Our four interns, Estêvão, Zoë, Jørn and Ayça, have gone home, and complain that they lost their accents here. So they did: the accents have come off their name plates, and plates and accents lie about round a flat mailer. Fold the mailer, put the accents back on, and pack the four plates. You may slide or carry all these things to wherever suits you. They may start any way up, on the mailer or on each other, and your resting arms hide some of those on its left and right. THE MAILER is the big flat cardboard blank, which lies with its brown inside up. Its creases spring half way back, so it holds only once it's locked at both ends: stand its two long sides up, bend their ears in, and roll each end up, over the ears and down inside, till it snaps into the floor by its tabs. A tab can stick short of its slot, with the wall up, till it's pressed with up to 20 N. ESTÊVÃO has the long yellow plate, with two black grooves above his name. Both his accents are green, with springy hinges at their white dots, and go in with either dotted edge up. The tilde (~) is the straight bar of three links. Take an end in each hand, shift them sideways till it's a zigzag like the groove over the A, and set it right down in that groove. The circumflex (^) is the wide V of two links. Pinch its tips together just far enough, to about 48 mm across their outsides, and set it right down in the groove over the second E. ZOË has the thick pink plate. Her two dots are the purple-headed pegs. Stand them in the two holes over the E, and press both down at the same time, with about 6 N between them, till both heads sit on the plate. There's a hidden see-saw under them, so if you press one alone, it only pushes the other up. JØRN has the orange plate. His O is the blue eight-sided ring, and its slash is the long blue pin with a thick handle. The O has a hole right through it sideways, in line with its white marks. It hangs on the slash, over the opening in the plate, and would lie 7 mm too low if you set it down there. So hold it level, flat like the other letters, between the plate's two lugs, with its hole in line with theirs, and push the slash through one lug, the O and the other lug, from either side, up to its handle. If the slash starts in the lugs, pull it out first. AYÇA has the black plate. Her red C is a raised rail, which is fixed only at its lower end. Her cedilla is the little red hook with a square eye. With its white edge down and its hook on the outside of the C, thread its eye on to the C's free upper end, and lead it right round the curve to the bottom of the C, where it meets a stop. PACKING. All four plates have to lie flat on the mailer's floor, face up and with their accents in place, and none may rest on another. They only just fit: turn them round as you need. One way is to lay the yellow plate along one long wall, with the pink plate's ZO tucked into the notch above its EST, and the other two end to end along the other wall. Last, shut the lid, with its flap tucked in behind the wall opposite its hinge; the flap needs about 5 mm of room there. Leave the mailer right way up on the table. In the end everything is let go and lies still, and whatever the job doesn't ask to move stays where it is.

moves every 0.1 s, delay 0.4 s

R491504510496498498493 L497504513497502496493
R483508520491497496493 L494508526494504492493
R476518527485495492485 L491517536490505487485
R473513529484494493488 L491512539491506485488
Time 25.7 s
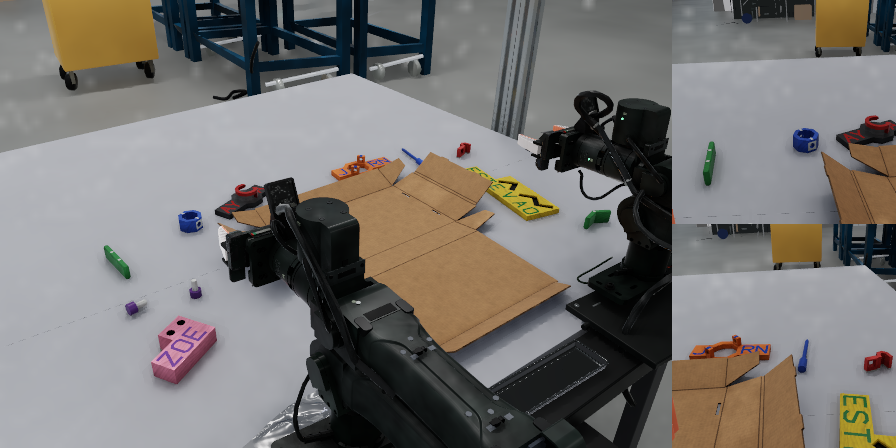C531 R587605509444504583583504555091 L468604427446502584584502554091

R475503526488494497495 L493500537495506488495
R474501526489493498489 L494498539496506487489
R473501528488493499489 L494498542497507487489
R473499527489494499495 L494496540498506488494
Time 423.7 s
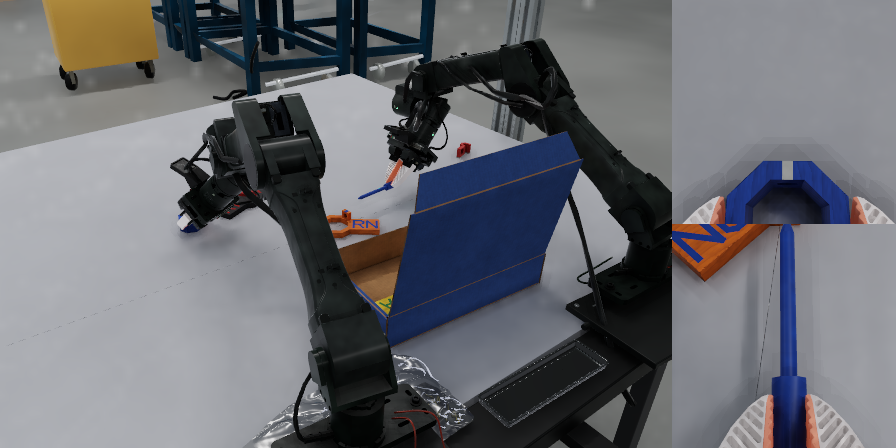C531 R523644535449572454434500575013 L423650510438571535548499587047

R494498493499498502490 L501502498
R494498493499498502490 L501502498
R494498493499498502490 L501502498
R494498493499498502490 L501502498
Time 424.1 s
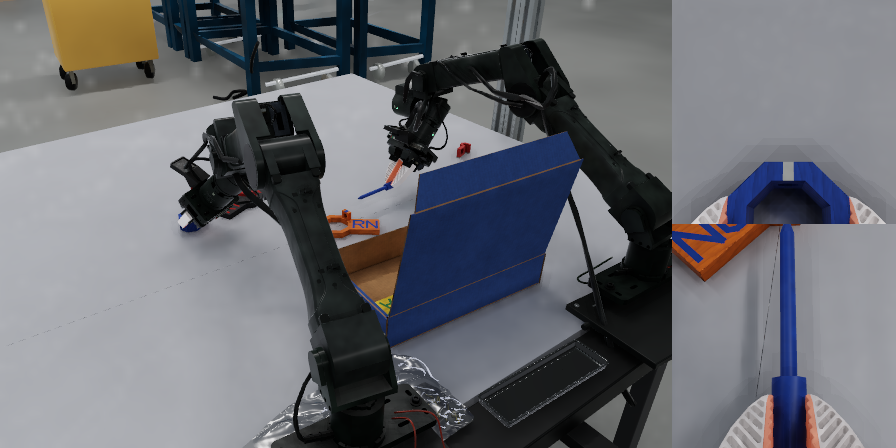C531 R523644535449572454434500575013 L423650510438570535549499587044

R495498493499498502490 L501491499500500500490
R497498496 L501479499501500500490
R500499498 L503471500501502500490
L505462501501503500490
L513457504500509500490
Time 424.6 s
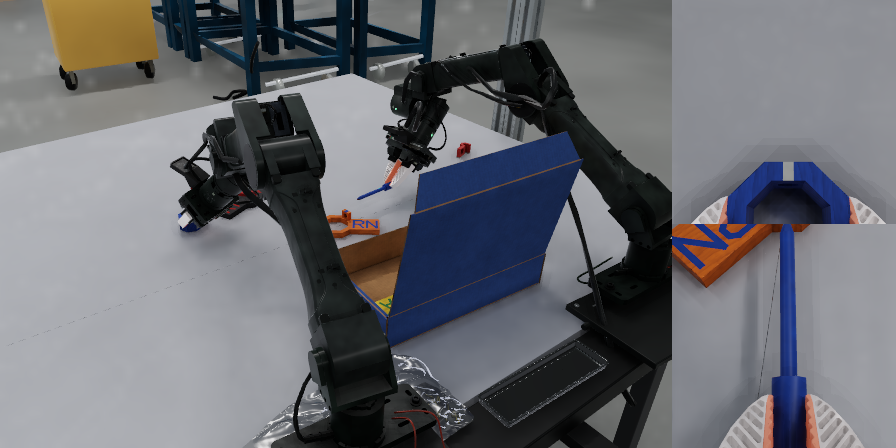C531 R522644533449572453433500574013 L423650510438570535549499587044

L520454507500515499490
L528459508499521498490
L534469506497524496490
L537483504495526496490
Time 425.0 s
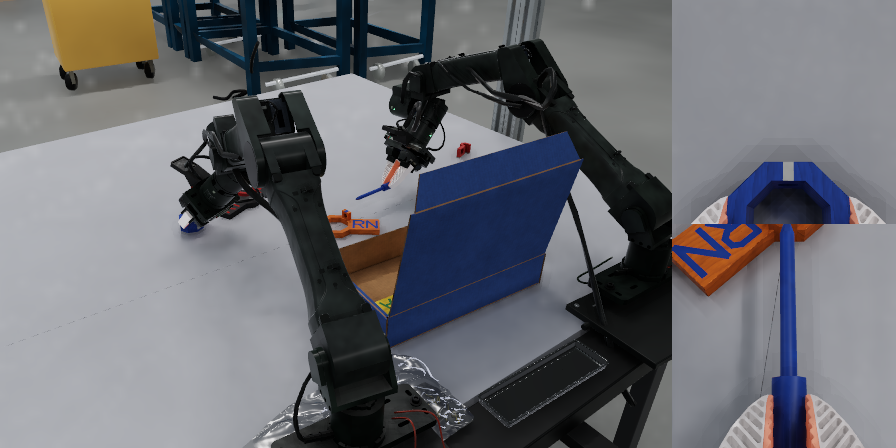C531 R522644533448571453432500574013 L424649508440573532549502587044

L541491505494527495490
L543494505494529495490
L543492505496529495490
L542488505497529496490
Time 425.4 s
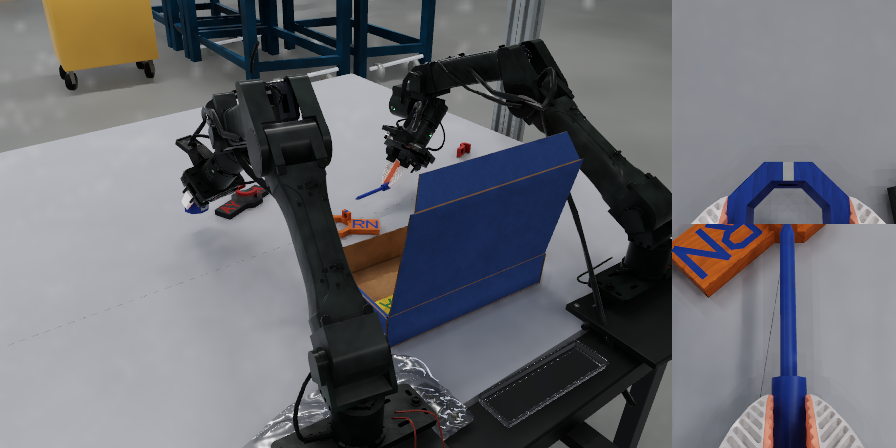C531 R522644533448571453432499573013 L430639508448575540565505576044

L542487505498529496490
L543487505499530496490
L544488504499530495490
L545489503499530495490
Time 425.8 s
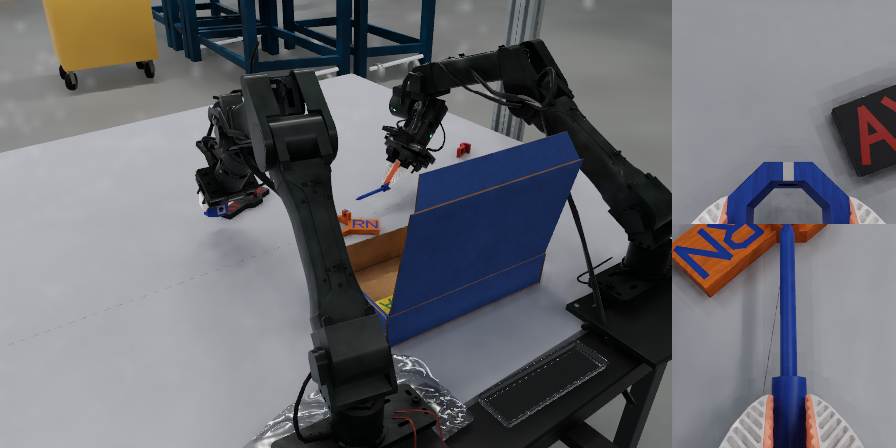C531 R522644533448571452432500573013 L439641508462581545582507557044

L545488504500530495490
L545486503501530496490
L545484503503530496490
L545483502504530495490
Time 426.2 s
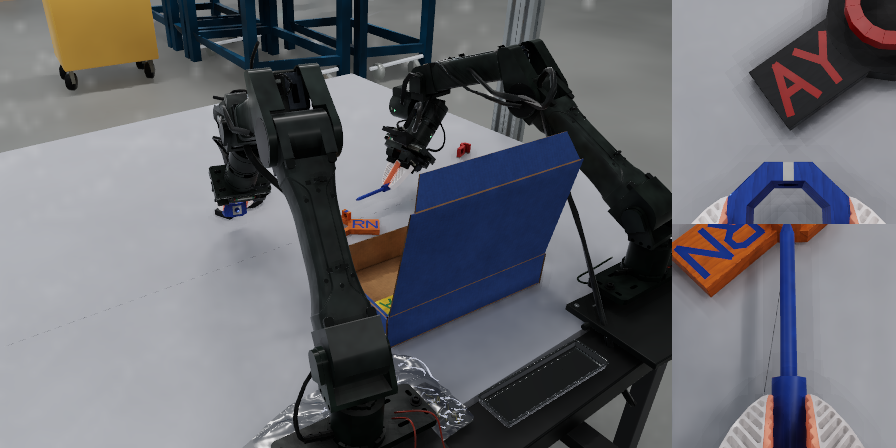C531 R522644533448571452432500573013 L447641508475584549593506537044

L546482502504530495490
L546482501505530495490
L547482501506530495490
L547482501507530495490
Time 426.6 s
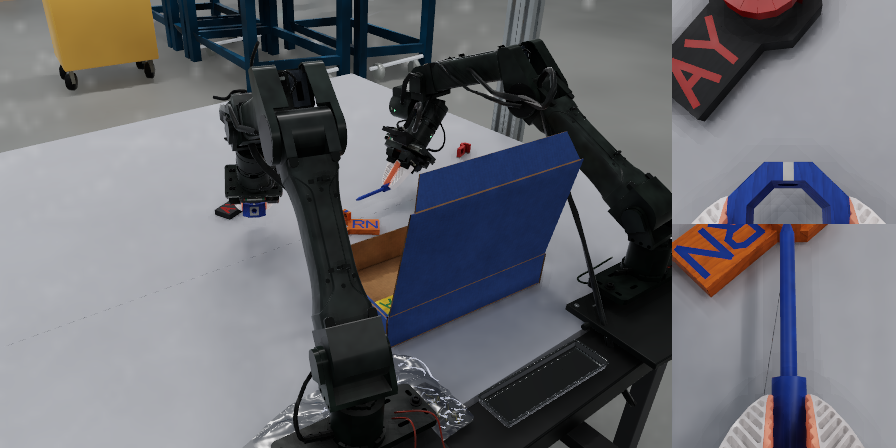C531 R522644533448571452432500573013 L457642508491586551599503511044

L547482500507530494490
L548483499508530494490
L547482499509530494490
L547483499510529494490
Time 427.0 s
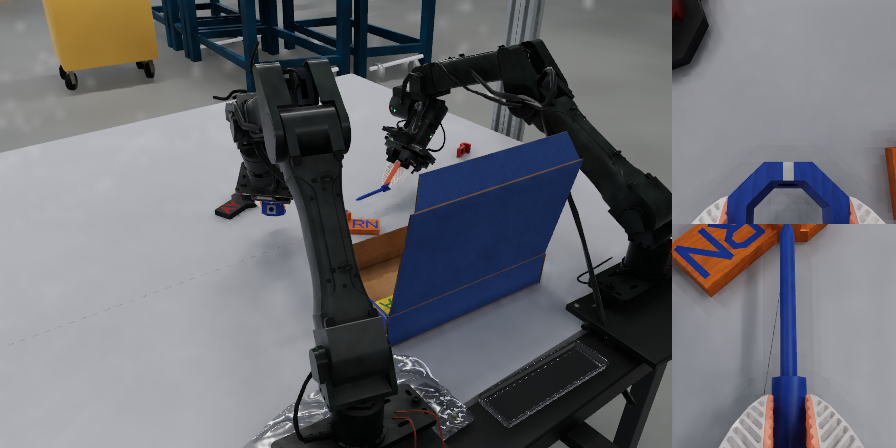C531 R522644533448571452432500573013 L468641508510585552598500482044

L546483499510528493490
L538485498508522494490
L534487498507519494490
L530490498507517494490
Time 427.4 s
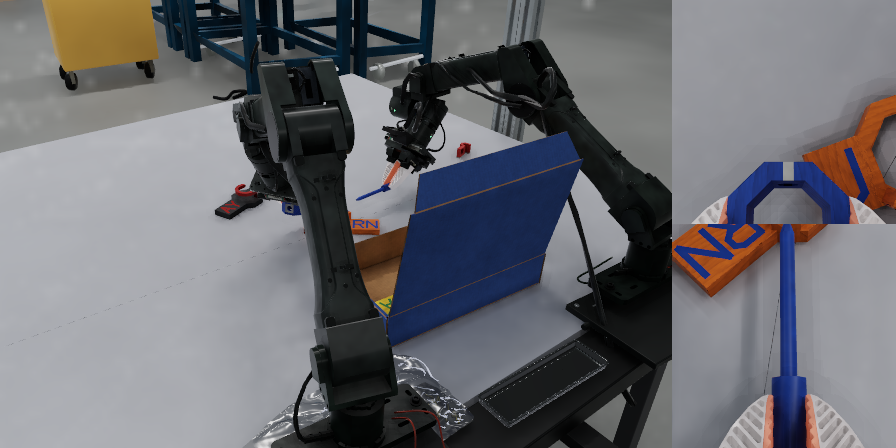C531 R522644533448571452432500573013 L478640508526582552590499457044

L529492497506515494490
L528494497505514494490
L526495497505512494490
L524496497504511494490
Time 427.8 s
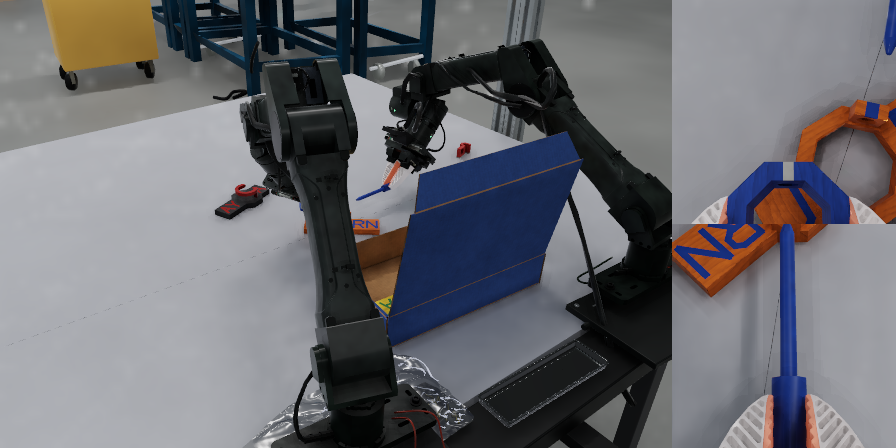C531 R522644533448571452432500573013 L485638508537578551581500441044

L523498497504511494490
L523498497504511494490
L521500497503509494490
L519501496501507495490
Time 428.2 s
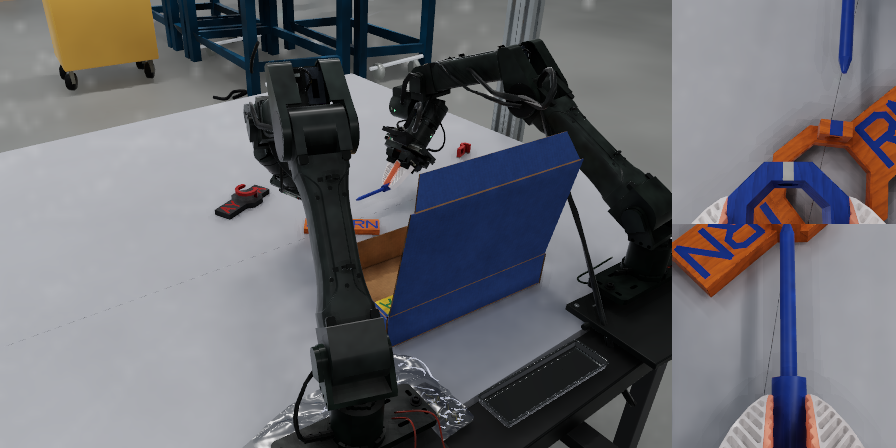C531 R522644533448571452432500573013 L489638508542575550576501435044

L516501496500505495490
L514501496500504495490
L514501496500504495490
L513501497500504495490
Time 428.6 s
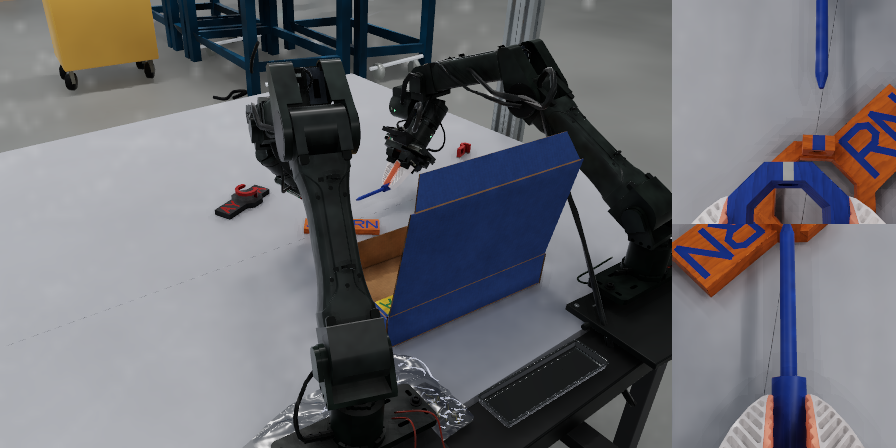C531 R522644533448571452432500573013 L491637508546573550571503430044

L513500497500504495490
L513500497500504495490
L513500498500504495490
L513500498500503495490
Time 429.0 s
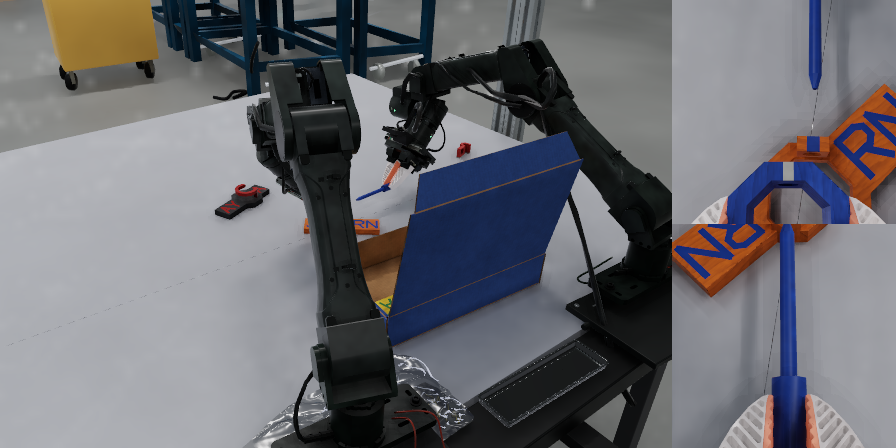C531 R522644533448571452432500573013 L492638508547573550571503429044

L513500498500503495490
L513500497499503495490
L513500497499503495490
L513500497499503495490
L513500497499503495490
L518500496499505493490
L521500495499506492490
L523500495499506491490
L520501495499505492490
L517502495498504493490
L512502496498503495490
L508503497499502496490
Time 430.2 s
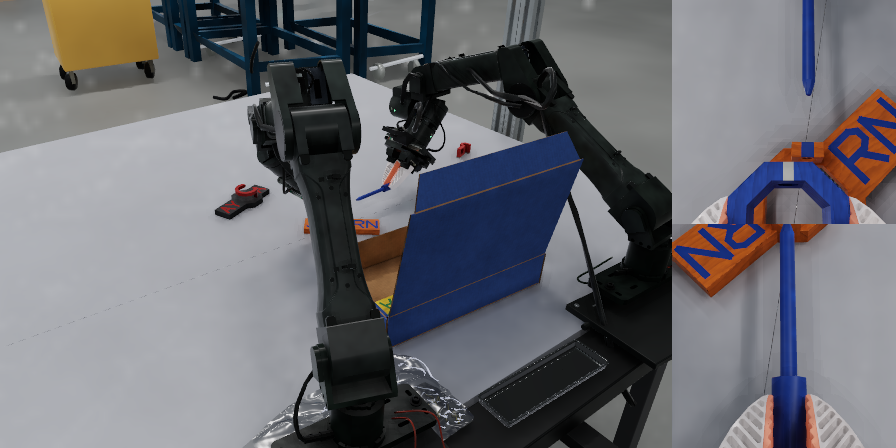C531 R522644533448571452432500573013 L493637508549572550569503428044

L505502498499501497490
L502503498499500498490
L502503498
L504502498
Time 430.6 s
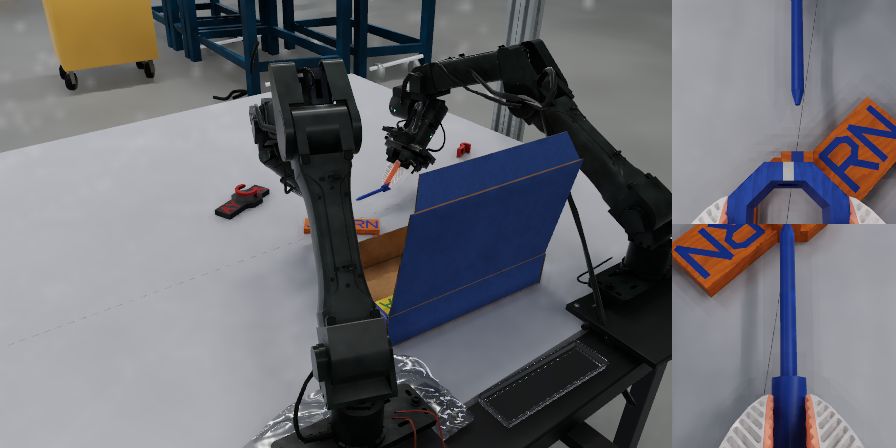C531 R522644533448571452432500573013 L494637507550571549569502427044

L505502498
L505502498
L505502498499501497490
L505502498499501497490
L506502498499501497490
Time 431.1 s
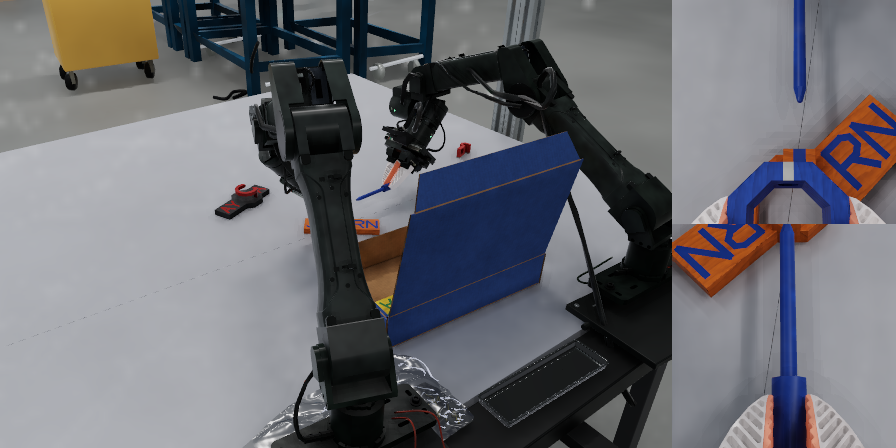C531 R522644533448571452432500573013 L494637508549572549569502428044

L506502498499501497490
L506501498499501497490
L506501498499502497490
L506501498500502497490
L506501498500501497490
L506501498499501497490
L506502497499501497490
L506501497499502497490
R498504499 L507506497499502497490
R496508497 L508510498499502497490
R496511496 L508513498499502496490
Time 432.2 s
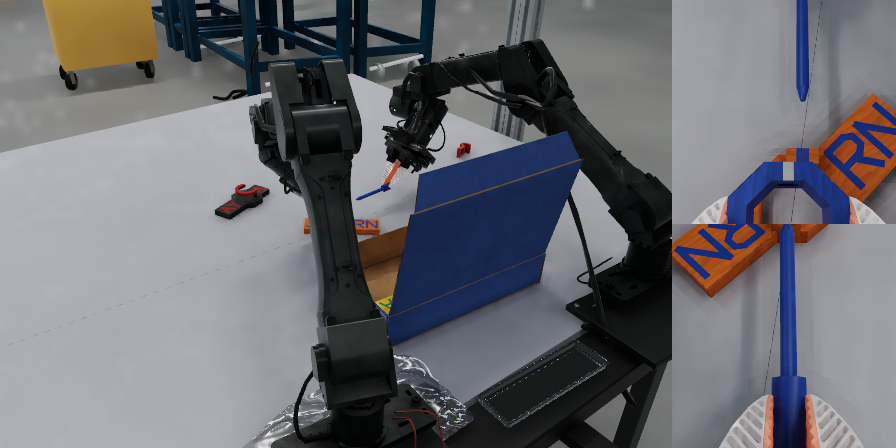C531 R522644533448571452432500573013 L494637508549572550569503428044

R496511495 L508516497498502496490
R495509494 L508518495497502496490
R495509494 L508516495497502496490
R494509494 L508513495497502496490
R494509494 L508510496498502496490
R495507495 L508510496498502496490
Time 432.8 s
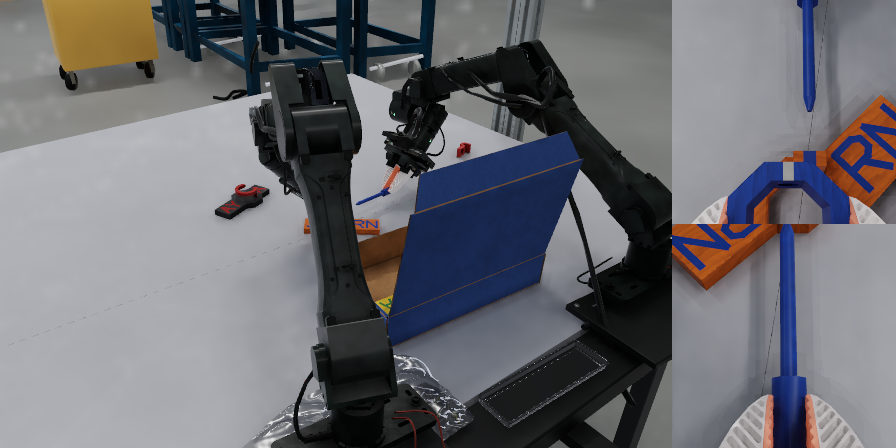C531 R522647532448571453432499573013 L494638509549571551569504428044

R497506495 L508510496498502496490
R498505496 L508510495497502496490
R498504497 L508510495497502496490
R497502498 L508510495497502496490
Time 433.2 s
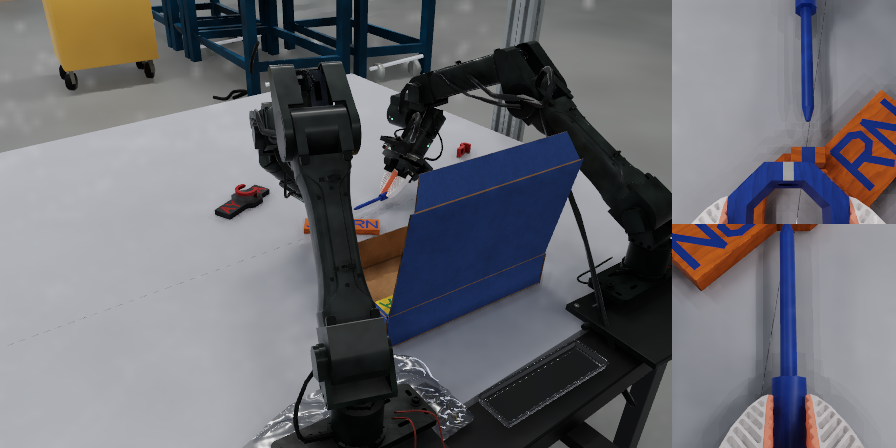C531 R520649531448571453432499573013 L494639508549571550569504428044

R497502498 L508510495497502496490
R497502498 L508510495497502496490
R497502498 L508510495497502496490
R497502498 L508510495497502496490
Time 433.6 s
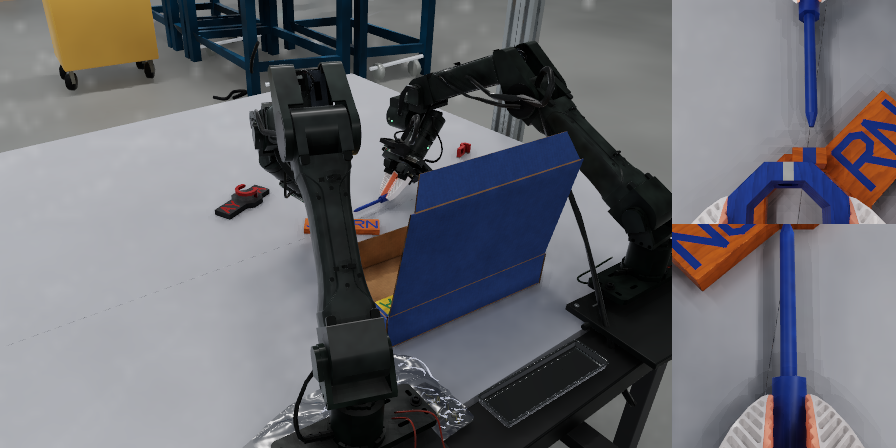C531 R520650531448571452432499573013 L494639508549571551569504428044

R497502498 L508508496498502496490
R498502499 L506504497499501497490
R499502500 L504501498
R499502500 L503500499
R499502500 L503498500
R499502500 L503498500
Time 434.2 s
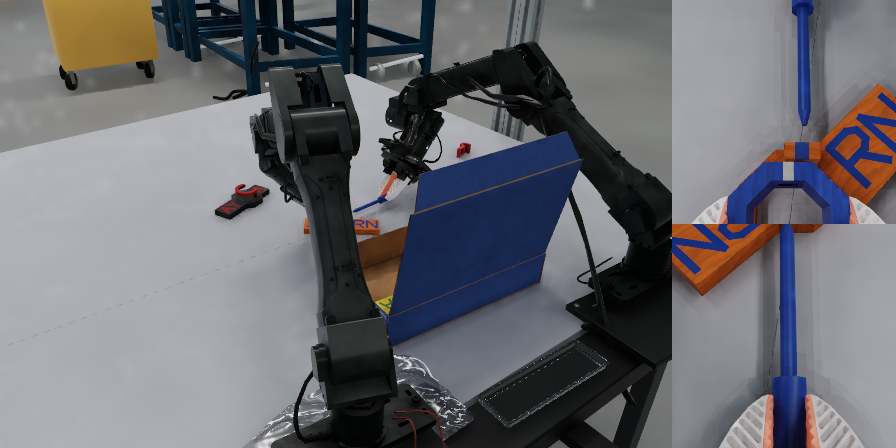C531 R520650530449571452432500573013 L494642508550572549569501427044

R500502500 L503498501
R500502500 L502497501
R500502500 L502497501
R500502500 L502497501
R500502500 L502497501
R500502500 L502497501
R500502500 L504495502501501498490
L505494502
L504494502
L504495502
L501497502
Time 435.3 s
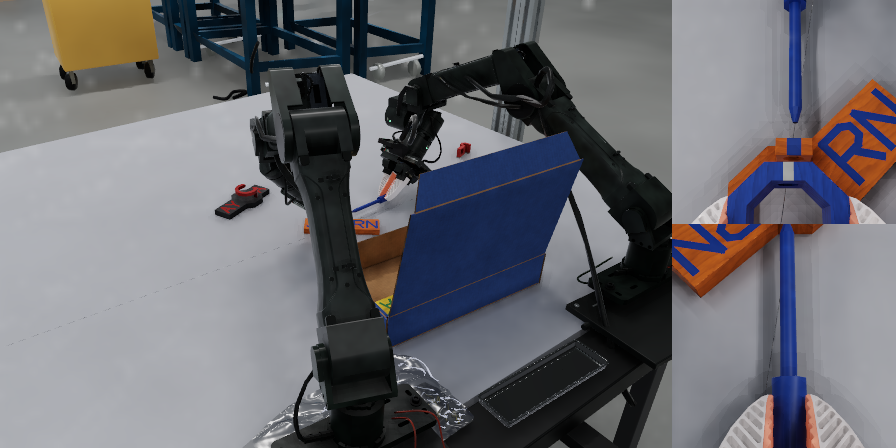C531 R520650530448571452432500574013 L495642507551572548569500427044

L498498501
L498498501
L499498501
L500498501
L500498501
L500499502
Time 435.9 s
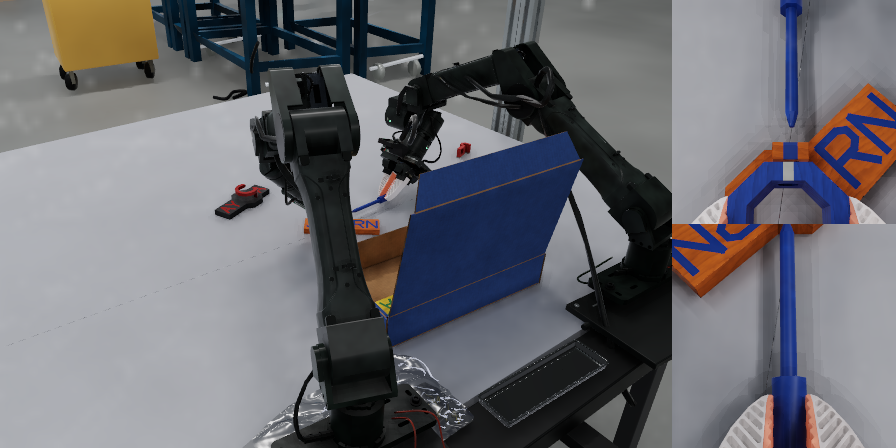C531 R520650530448571452432500574013 L495642507552571548568500427044

L500499502
R500502499 L499498502
R500502499 L499498502
R500502499 L499498502
R500502499 L499498502
R500502499 L499497503
R500502499 L499498502
R500502499 L499498502
R500502499 L501498503
R499502499 L503499503
R499502499 L503499503
R499502499 L501499503
L501499503
L501499503
L501499503
L501499502
L501499502
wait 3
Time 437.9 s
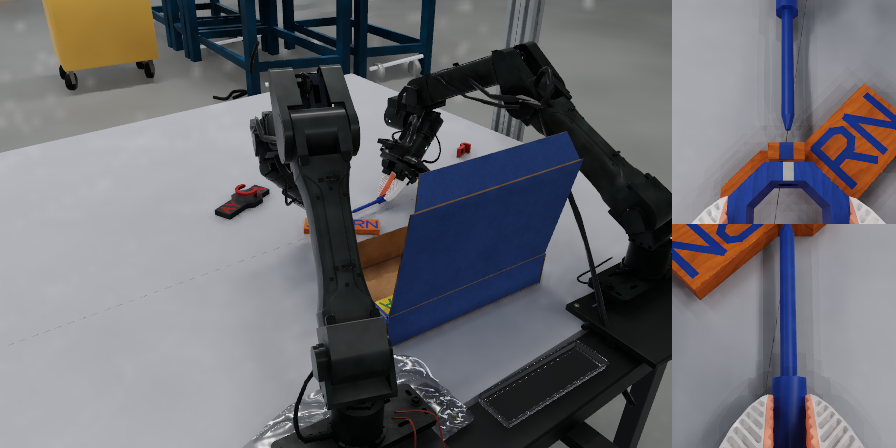C531 R519650530448571452432500573013 L495642507552571548568500427044

hold
hold
L501501501
R499500501
hold
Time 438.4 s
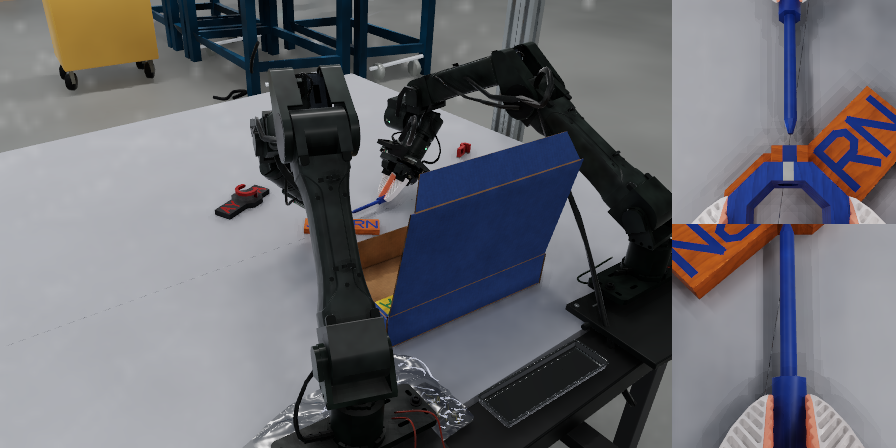C531 R519650530448571452432500574013 L495642507552570548568500427044

hold
hold
hold
hold
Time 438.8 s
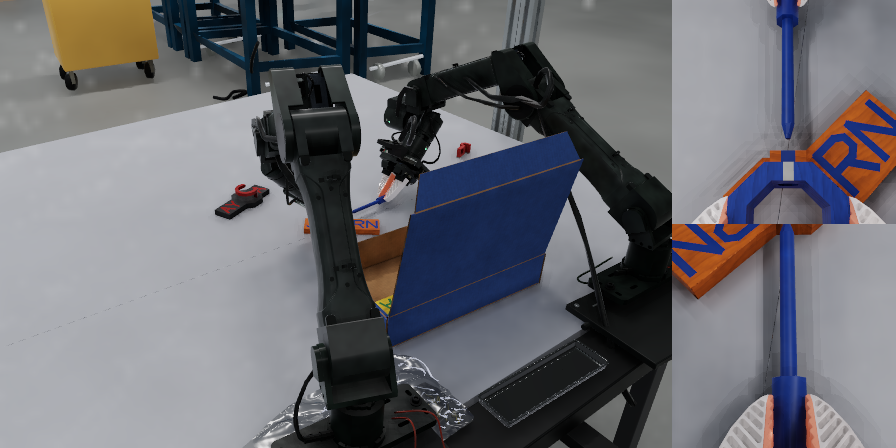C531 R519650530448571452432500574013 L496642507552570548568500427044

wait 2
R500499498 L499505500
R499500497 L500507500
R499500496 L500509499
R500500497 L501510498
R501500498 L501512496
R502500498 L501512495
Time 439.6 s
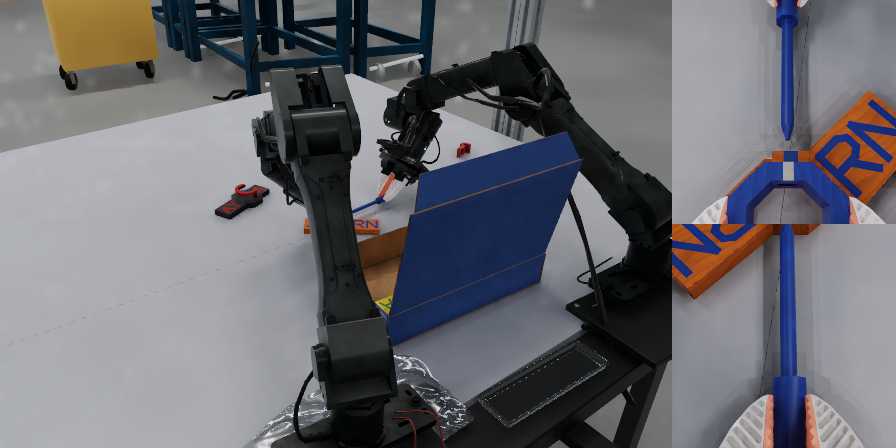C531 R519650530448571452432500573013 L496642508552570549568500427044

R502500499 L501510495
R502499498 L501507496
R502500498 L501505497
R502500498 L501504496
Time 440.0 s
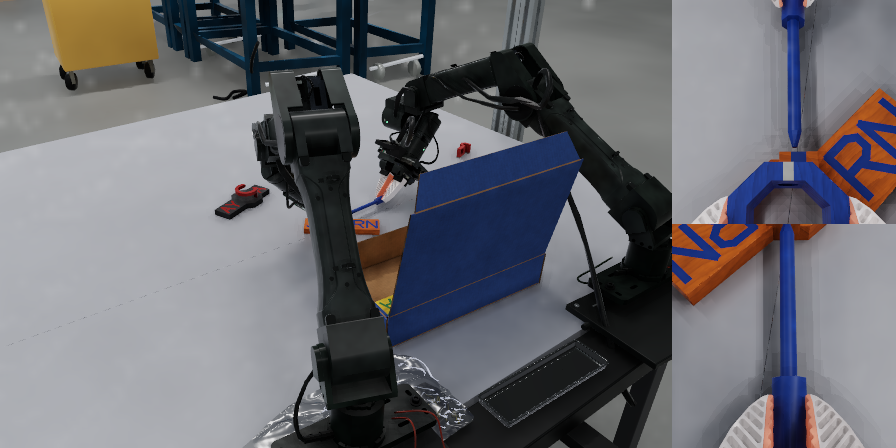C531 R518650530448571452432500573013 L496644508552570550568501427044

R502500498 L501504496
R502500498 L501504496
R502500498 L501504497
R502499499 L501504496
R501497500 L501503497
R500496500 L501503497
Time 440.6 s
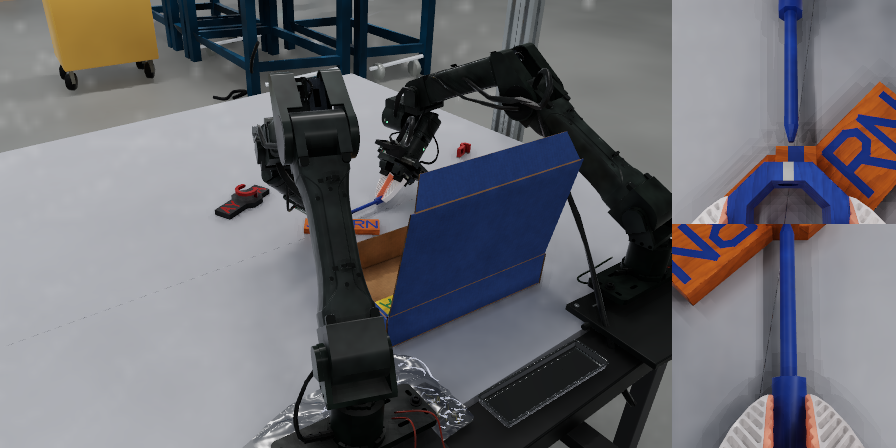C531 R518650530448571452432500573013 L496645508552570549568501427044

R501497500 L501502498
R501496500 L501502498
R500496500 L500502498
R500495501 L500502498
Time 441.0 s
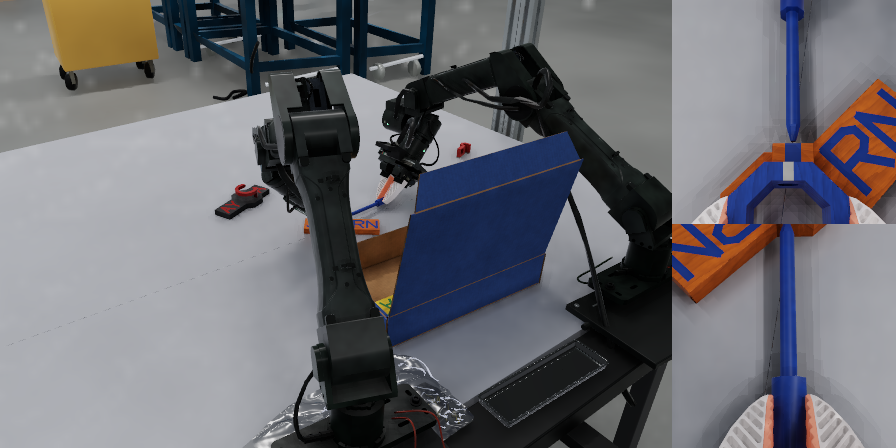C531 R519651530449571452432501573013 L496646508552570549568500427044

R500495501 L500502498
R500495501 L501502498
R500495501 L501502498
R500495501 L500502498
R500495501 L500502498
R500496501 L500501498
R501496502 L500502498
R501496503 L499503498
R501496503 L499503498
R501496504 L500503498
R501496504 L500503498
R500496504 L499502498
R500496504 L499502499
R500496504 L499502499
R500496504 L499502499
R500496504
R500496504
R500496503
R499496503
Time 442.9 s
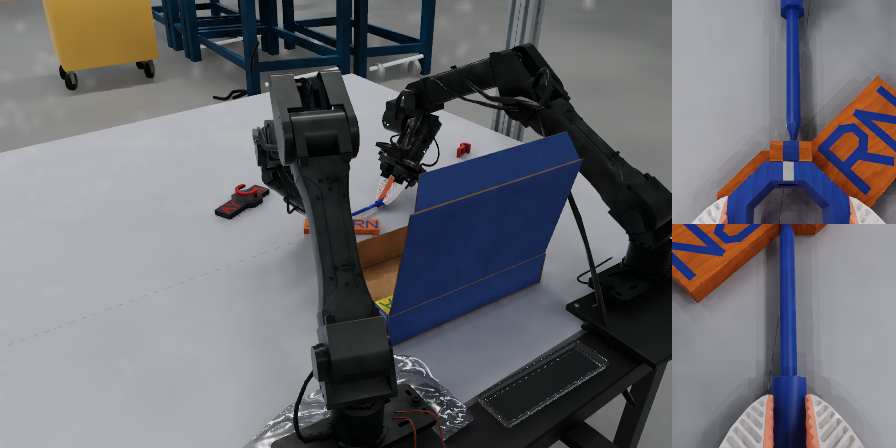C531 R519651529449571452432501573013 L496647508552570548568500427044

R499496503
R499496503
R499496502
R499497502
R499497502
R499497502
R499497502
R499497502
R499497502
R499497502
R499497502
R500498501
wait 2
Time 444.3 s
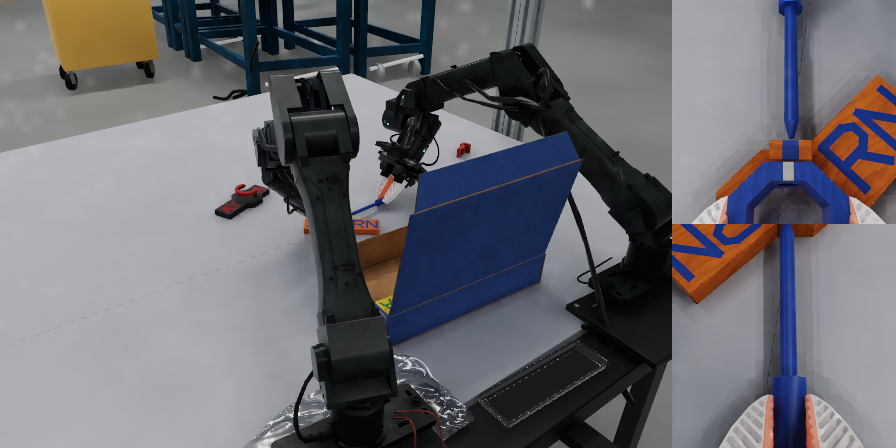C531 R519651530449571452432501573013 L496647508552570548568500427044

R499499498 L500502499
R498499496 L500504499
R499499496 L500505499
R501499498 L500506500
R501499498 L500504501
R501499498 L500502501
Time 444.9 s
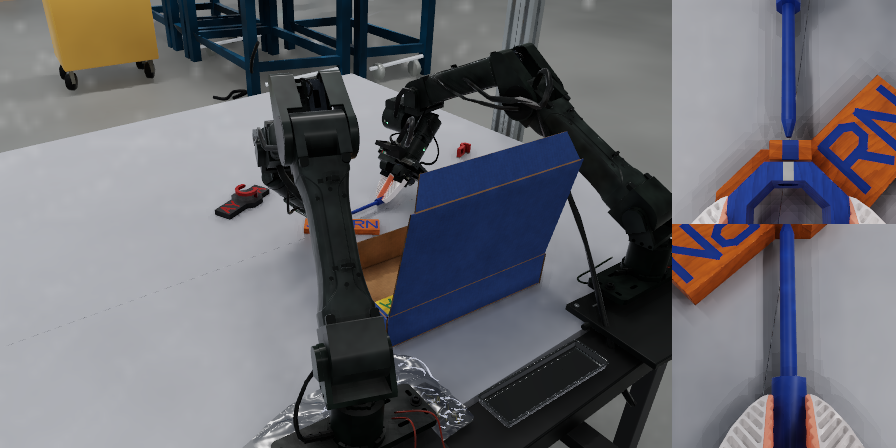C531 R518650530449571452432500573013 L496647507552571548568500427044

R501499498
R501500498
R501499498
hold
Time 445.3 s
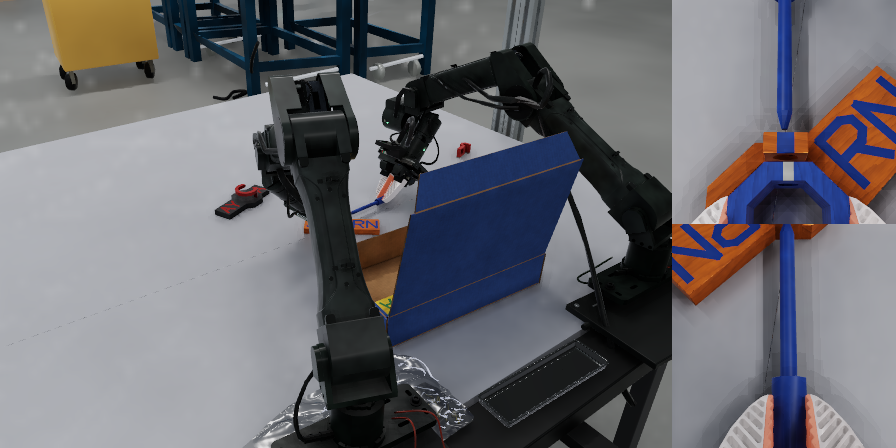C531 R518650530448571452432500573013 L496649507552571547568499427044

hold
hold
hold
hold
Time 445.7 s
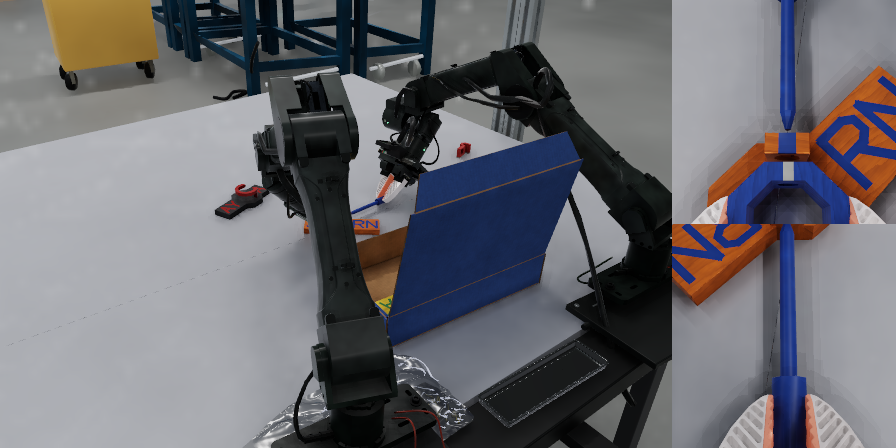C531 R519650530448571452432500573013 L496649507552571548568499427044

hold
hold
hold
R498500498
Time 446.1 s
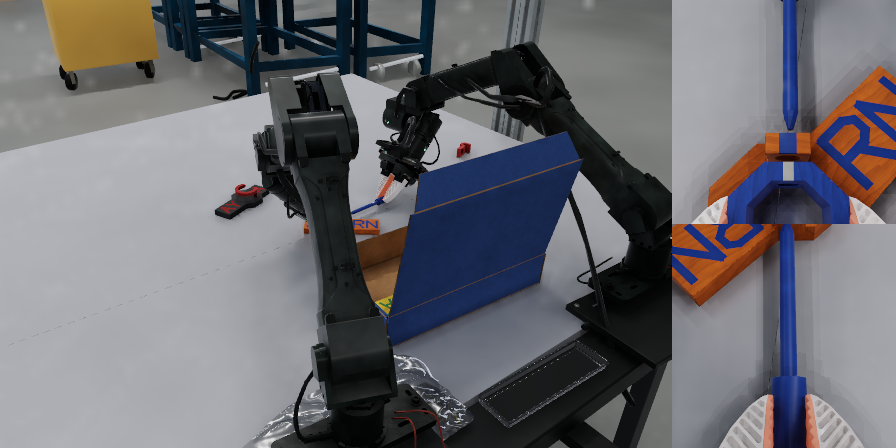C531 R519650529448571452432500573013 L496649507552571548568500427044

R496500497
R495500496
R494500494
R494500494
R494500494
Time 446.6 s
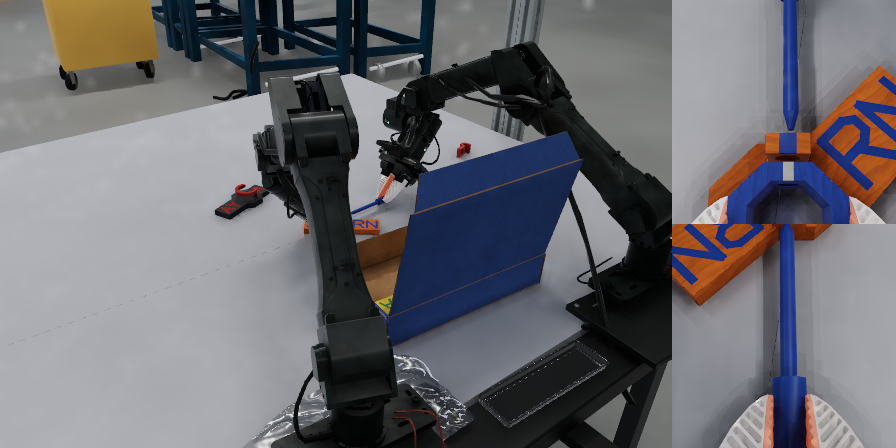C531 R519650529448571452432500573013 L496649507552571548568500427044

R495500495
R495500495
R494499494
R494499494
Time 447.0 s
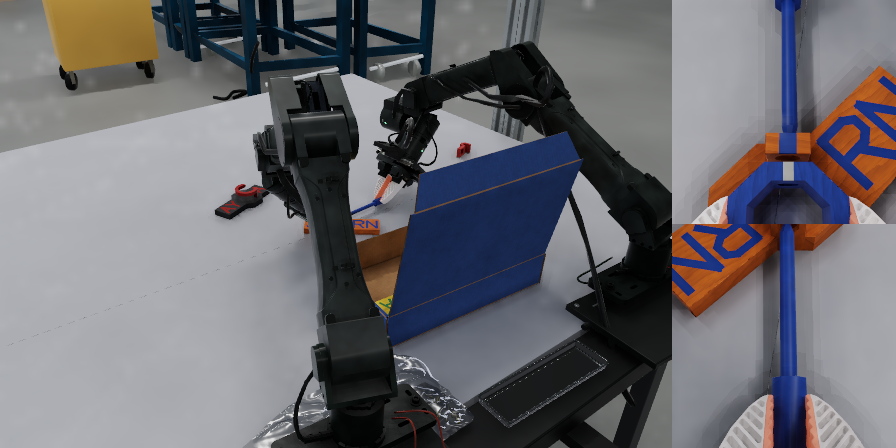C531 R517650528448571452432499573013 L496649507552571548568500427044

R494499494
R494500494
R494500495
R494500494
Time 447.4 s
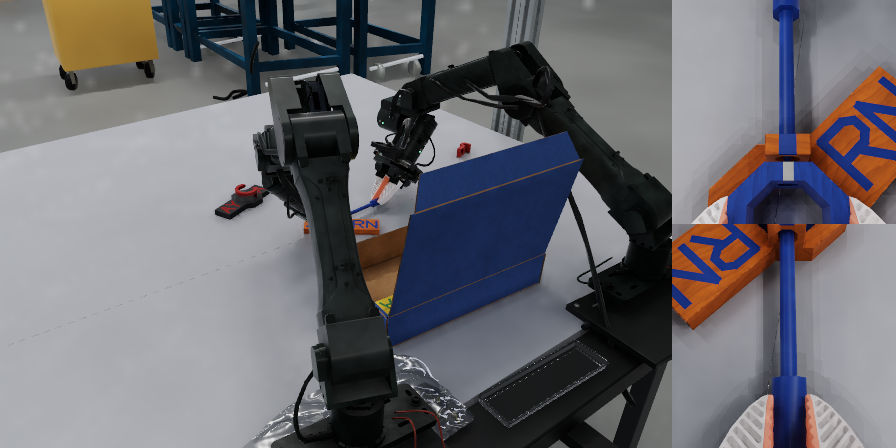C531 R516650527448571452432499573013 L496649507552571548568500427044

R496500496
R497500497
R498500498
R498500498
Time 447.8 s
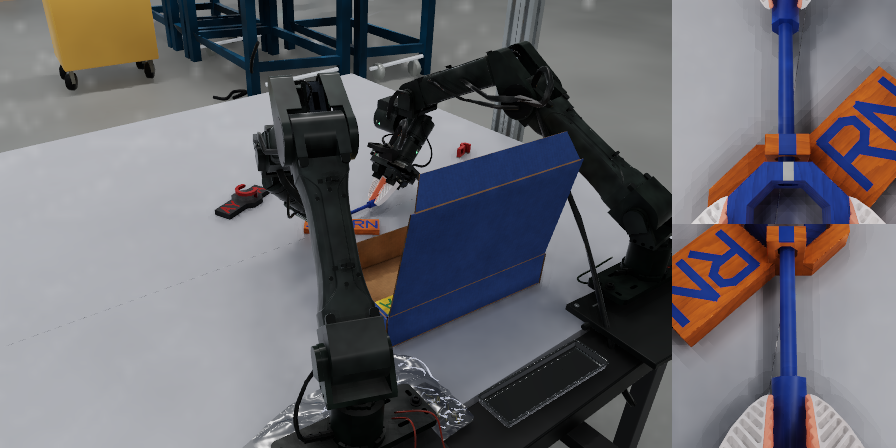C531 R514650526448571452432499573013 L496649507552571548568500427044

R498500498
R498500498
R498500498
R498500498
R498500498
R498500498
R498500498
R498500498
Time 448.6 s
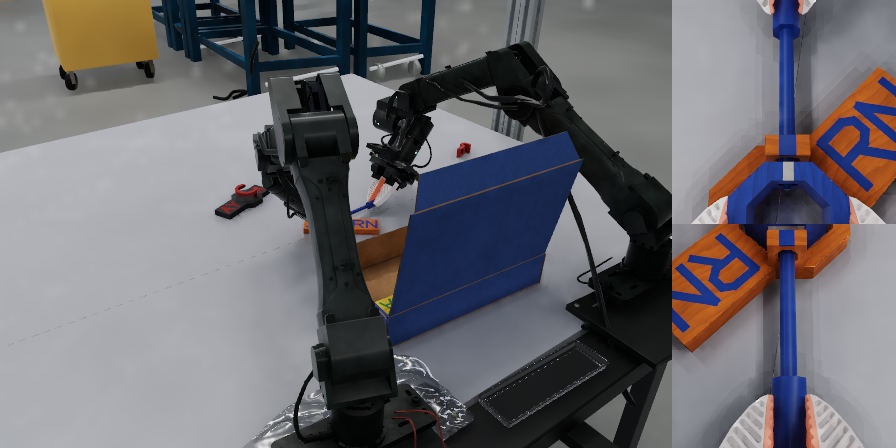C531 R514650525448571452432500573013 L496649507552570548568500427044

R498500499
R498500499
hold
hold
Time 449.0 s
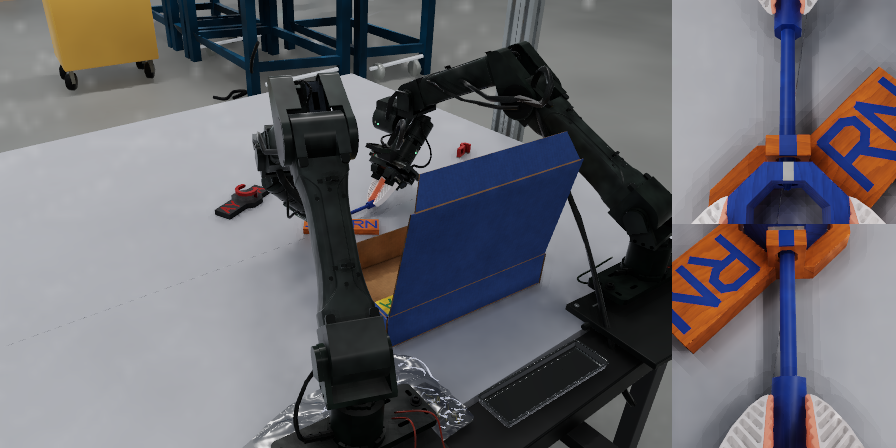C531 R514650525448571452433501574013 L496649507552570548568500427044

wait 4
R496500497
R493500494
R491500492
R493500492
R496500495
R499501498499503499490
R501501499499503499490
R500501498498503499490
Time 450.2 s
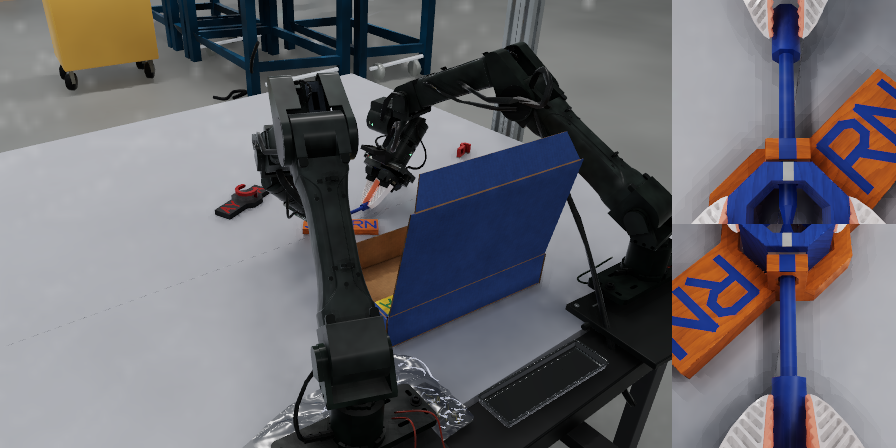C531 R510650522449571452431499572013 L495649507552570548568500427044

R498501496
R496501495
R494501493
R493501491
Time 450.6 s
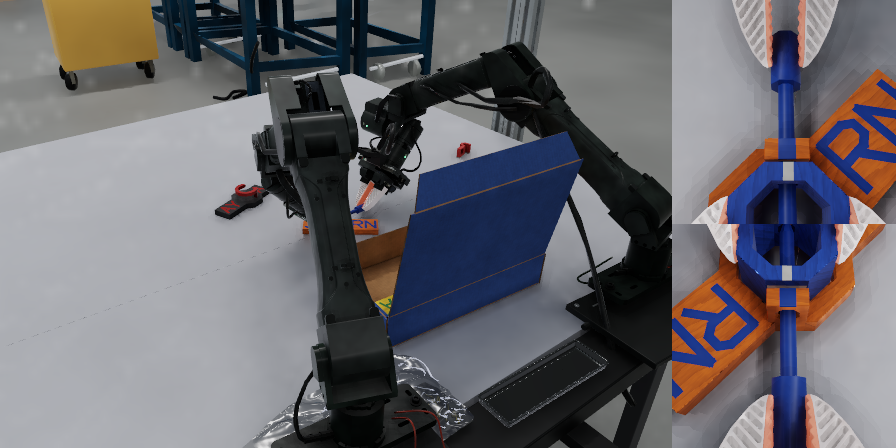C531 R507650520448571452432499573013 L495649507552570548568500427044

R492502489 L503500500
R491502487 L504500500
R492502488 L505500500
R491502486 L507500501
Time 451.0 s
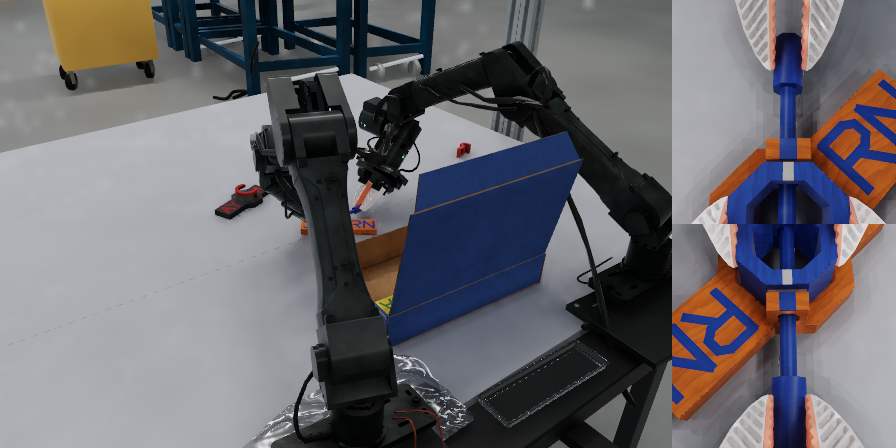C531 R506650520448571453432499574013 L494649507552570549569500427044

R490502485497499501490 L509500502
R489502484497499501490 L509500502500502500490
R487503482496499501490 L511500503
R486503481496498501490 L512500503
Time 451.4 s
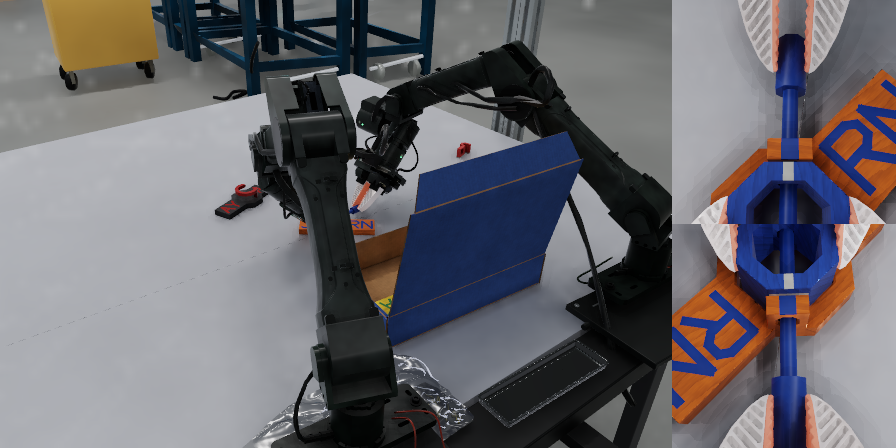C531 R505649519448573455433499574013 L494649507551571549569500428044

R486503480496498501490 L512499504
R486503480496498502490 L512500504
R486503480496498502490 L512499504
R487503480495498501490 L513499503
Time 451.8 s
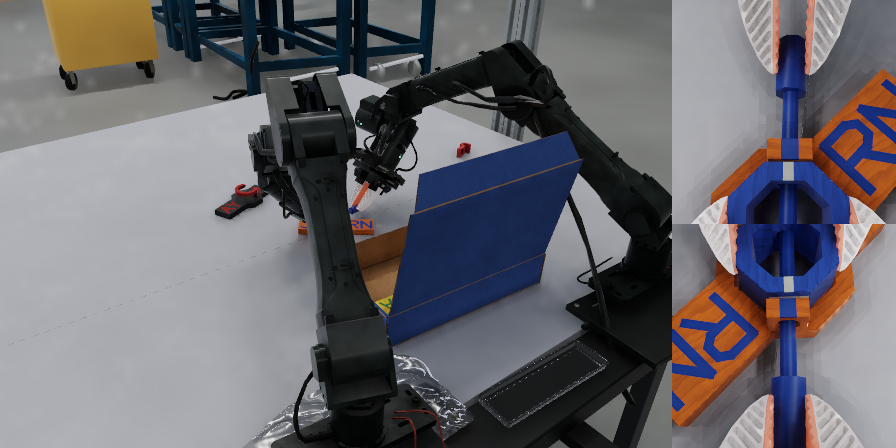C531 R505649519448573456433498575013 L493649507550571549569501428044

R488503480494498501490 L514500503
R488503480495498501490 L515500503
R488503480495498501490 L515499503
R488503480495498501490 L515500503
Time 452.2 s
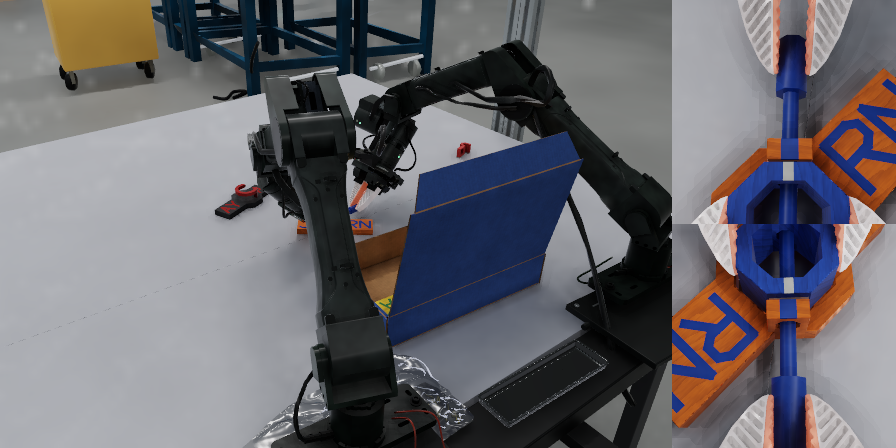C531 R504649519448574456433497575013 L493649507550571549569502428044

R488503480495498501490 L515500503
R488503480495498501490 L514500503
R488503480495498501490 L515500503
R488503480495498501490 L515500503
R488503480495498501490 L515500503
R488503480495498501490 L515500503
R500500500500500500490 L500500500500500500490
hold
hold
hold
hold
R500500500
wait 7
L500500500
hold
hold
hold
hold
hold
hold
R500501503499500501490
R500501506498500501490 L499499500
R500501508496500502490 L499499500500499499490
R500502509496500504490
R501503509495499504490 L499498500499499499490
R503502506495499503490 L499498500
R504502503496498503490 L499498500
